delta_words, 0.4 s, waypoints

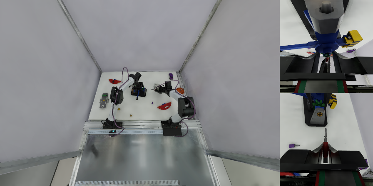R 168 872 522, -71 55 44, 30 -32 90, 18. L 11 872 544, 27 96 8, 18 -13 97, 44. Camera 970, -2 87 49, 100 2 0

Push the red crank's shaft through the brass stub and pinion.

R left 22 up 13 near 7 tipaway 11 ccw 9 tipleft 2 close 18 L right 0 tipaway 0 close 44
